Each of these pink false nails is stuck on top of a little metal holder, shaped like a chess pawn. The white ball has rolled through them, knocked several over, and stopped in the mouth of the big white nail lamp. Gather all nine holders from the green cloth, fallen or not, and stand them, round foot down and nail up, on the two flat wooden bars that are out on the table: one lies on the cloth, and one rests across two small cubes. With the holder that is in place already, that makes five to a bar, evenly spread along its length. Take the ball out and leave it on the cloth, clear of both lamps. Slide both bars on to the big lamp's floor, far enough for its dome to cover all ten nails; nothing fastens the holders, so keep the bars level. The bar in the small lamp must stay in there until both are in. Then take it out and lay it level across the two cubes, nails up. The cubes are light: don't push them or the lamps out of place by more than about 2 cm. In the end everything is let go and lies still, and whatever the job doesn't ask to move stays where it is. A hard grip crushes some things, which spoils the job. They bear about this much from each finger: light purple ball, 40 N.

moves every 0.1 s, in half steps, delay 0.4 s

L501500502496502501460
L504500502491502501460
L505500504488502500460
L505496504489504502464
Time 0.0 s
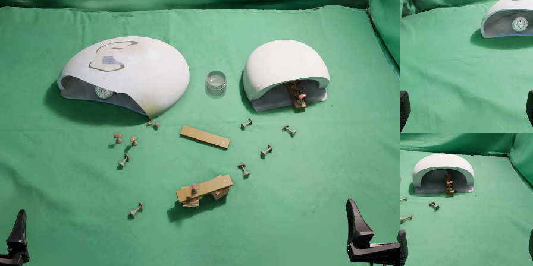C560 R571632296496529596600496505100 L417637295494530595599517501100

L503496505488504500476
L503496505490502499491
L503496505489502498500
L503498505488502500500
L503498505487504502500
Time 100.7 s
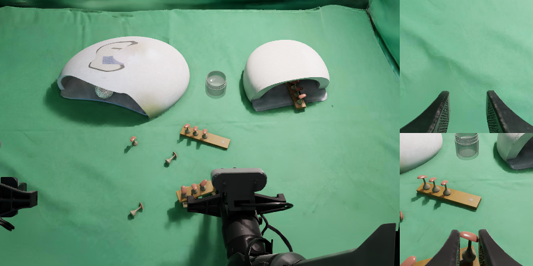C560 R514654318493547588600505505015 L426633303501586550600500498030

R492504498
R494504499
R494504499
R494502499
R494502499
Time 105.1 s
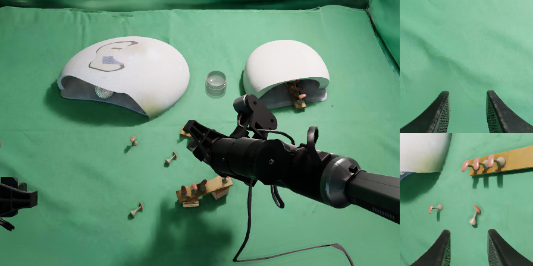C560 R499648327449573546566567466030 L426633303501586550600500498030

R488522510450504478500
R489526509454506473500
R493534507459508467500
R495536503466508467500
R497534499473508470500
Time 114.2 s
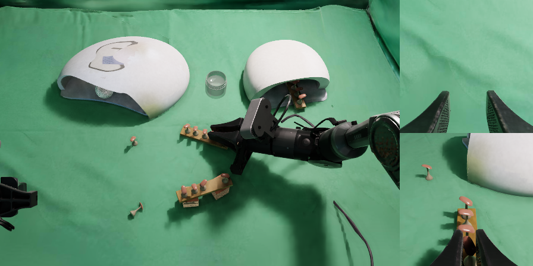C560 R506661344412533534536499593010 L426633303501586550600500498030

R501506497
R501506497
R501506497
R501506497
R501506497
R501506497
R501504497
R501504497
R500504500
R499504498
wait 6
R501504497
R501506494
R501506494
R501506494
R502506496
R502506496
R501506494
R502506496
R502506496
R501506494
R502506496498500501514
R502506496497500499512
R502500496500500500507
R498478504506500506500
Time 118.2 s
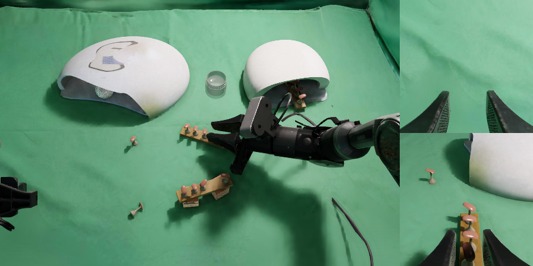C560 R506658343412534534536499593022 L426633303501586550600500498030

R500476452469542489500
R496482454468544492500
R491490461465544494500
R489494464465542497500
R486496468461542499500
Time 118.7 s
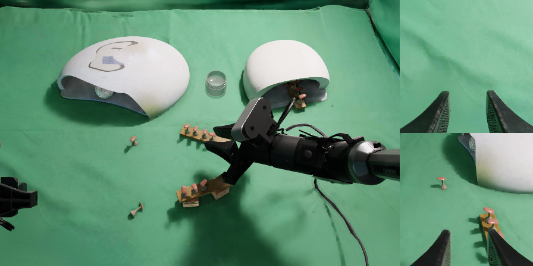C560 R506648332423547544552507585030 L426633303501586550600500498030

R485496469462540501500
R481494474462540501500
R480494477463538503500
R480494480463538503500
R480494480463538503500
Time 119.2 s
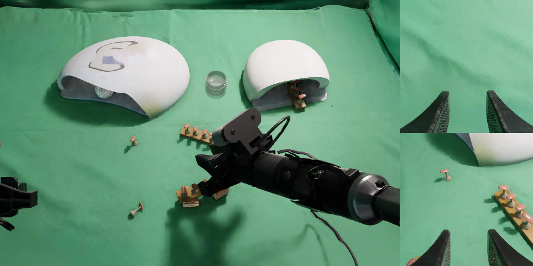C560 R502646323438560550573522565030 L426633303501586550600500498030

R480496480463538503500
R479498478463538503500
R480502480462538501500
R480508480460538500500
R481512482458538499500
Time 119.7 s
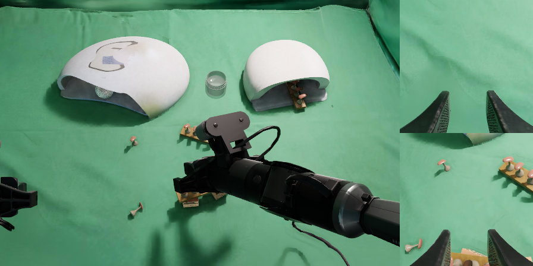C560 R498645317449572548585535538030 L426633303501586550600500498030

R480512480460536497500
R480514480460536497500
R480514480460536497500
R480516480459536496500
R478516481459534496500
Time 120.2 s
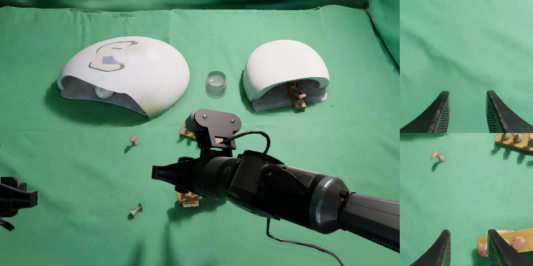C560 R493644314459582541590543506030 L426633303501586550600500498030

R478518481460534493500
R476520482460534493500
R476524485458534491500
R476526485458532491500
R472530487458532491500
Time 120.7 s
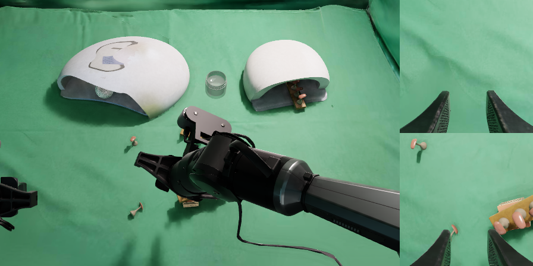C560 R488646310467590527588540474030 L426633303501586550600500498030

R472534490457532490500
R473536496459532489500
R478536500463528491500
R483532499467524490500
R492522498478516493500
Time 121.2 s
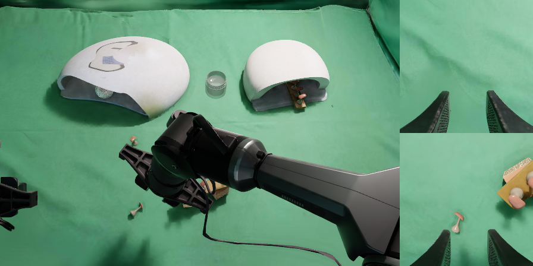C560 R481650308474596509581527448030 L426633303501586550600500498030

R494516499481512493500
R494514499482512495500
R493516500482512495500
R494516502482512495500
R494516502484512494500
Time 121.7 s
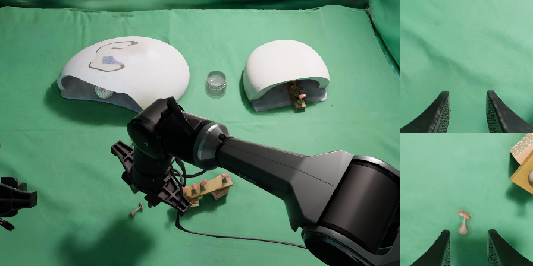C560 R476656308479598494573512433030 L426633303501586550600500498030

R496516501484512494500
R499514498487510494500
R502510499489506495500
R504504499492504496500
R507502500493504497500
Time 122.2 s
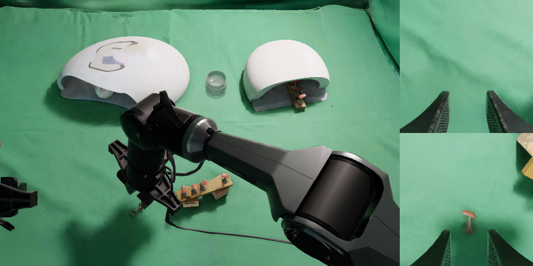C560 R473659308479597487569505428030 L426633303501586550600500498030

R507502500493504497500
R507504500495504496500
R504504499
R504502499
hold
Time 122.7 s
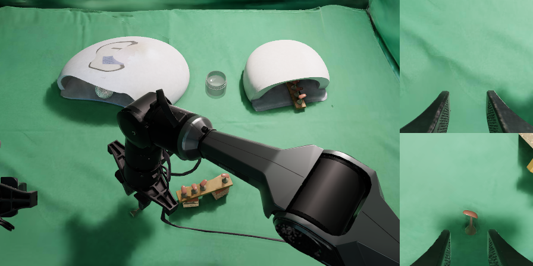C560 R472660308480597485568502427030 L426633303501586550600500498030

hold
hold
hold
R493522497500496500500
R487544492498492501500
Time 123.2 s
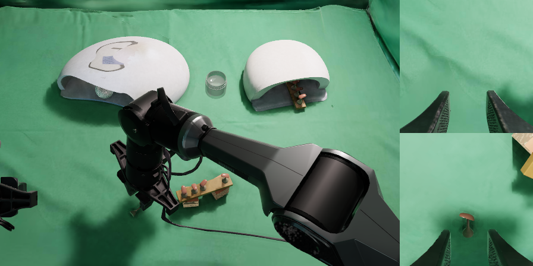C560 R473660308481597483567500425030 L426633303501586550600500498030

R486552490498494501500
R483550489501494502500
R487532492
R489518490
R493508493
R494506494
R494506494502496503495
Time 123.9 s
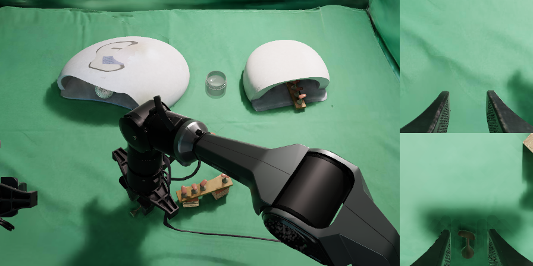C560 R472667307483597481567498426030 L426633303501586550600500498030

R496506493501498502495
R496504493501498502494
R497502495501498502494
R497502495501498502494
R496502498501500502494
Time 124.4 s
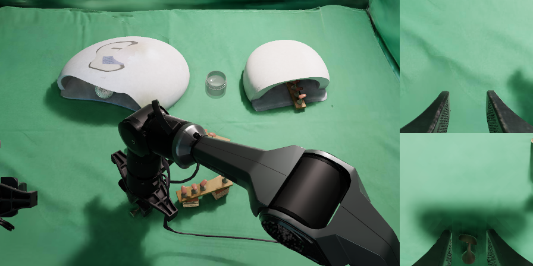C560 R472668307482597482568498426027 L426633303501586550600500498030

R497502499500500500494
R500502500500500500494
R500502500500500500495
R500502500500500500495
R500502500500500500495
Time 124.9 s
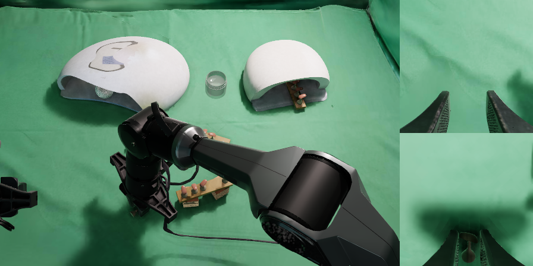C560 R471668306482597482568499427016 L426633303501586550600500498030

R504486499502498499507
R507468500
R521452498514490503500
R531438499526482507500
R539428501535474510500
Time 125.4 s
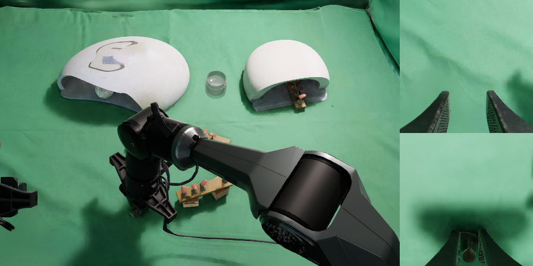C560 R471668306481597482568499427015 L426633303501586550600500498030

R539426505542472513500
R540432507543470515500
R540436510543470515500
R536446515544468512500
R534452516544468512500
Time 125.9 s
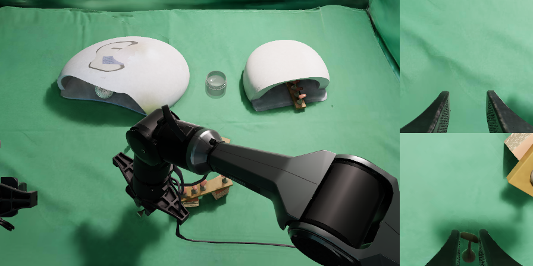C560 R476661305480598491575509434015 L426633303501586550600500498030

R531458518544466509500
R529462519544466509500
R527464523545466506500
R528466525545466506500
R526470526545466506500
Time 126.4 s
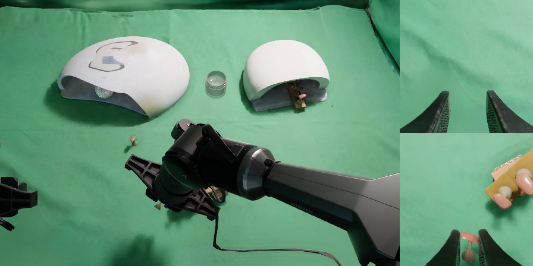C560 R485652305471595512585531457015 L426633303501586550600500498030

R526472528544466505500
R525474531544466505500
R527472535545466504500
R529474536545466504500
R527476535546468501500
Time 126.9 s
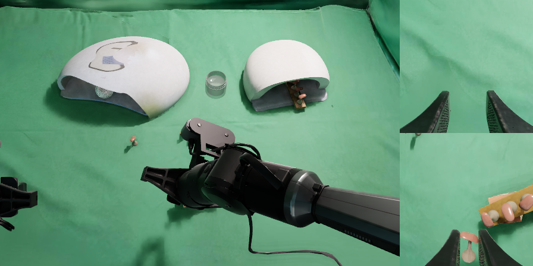C560 R491649307463588529590542488015 L426633303501586550600500498030

R529478536546468501500
R529478536546468501500
R528478539546468501500
R528480539545468499500
R529480541547468498500
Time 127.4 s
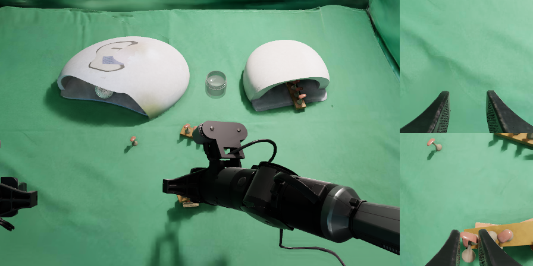C560 R497648312454578542589541521015 L426633303501586550600500498030

R530482542547468498500
R531486547548468497500
R530490550547468498500
R531502554547466498500
R528508558545466499500
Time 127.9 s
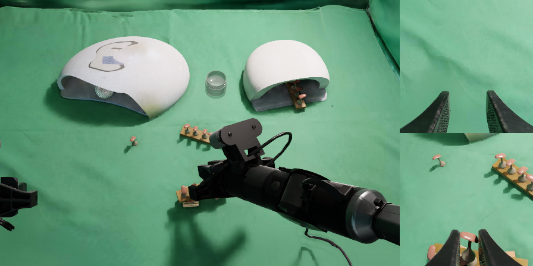C560 R503648318444566550581531549015 L426633303501586550600500498030

R521520565542466501500
R514528565537468505500
R506524561530474506500
R501520549524480508500
R499518539519486507500
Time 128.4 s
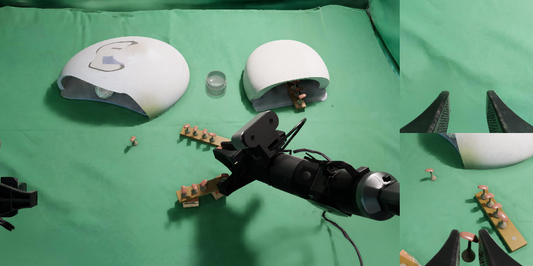C560 R510650328433551553568513573015 L426633303501586550600500498030

R501518531515490505500
R501514528512492504500
R501510523512494504500
R503506522511496502500
R502504521511496502500
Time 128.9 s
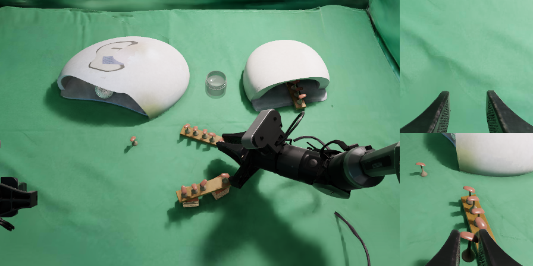C560 R511658337423542549556505583015 L426633303501586550600500498030

R503502522509496503500
R503504522509496503500
R503502519508498502500
R504502514
R505502511
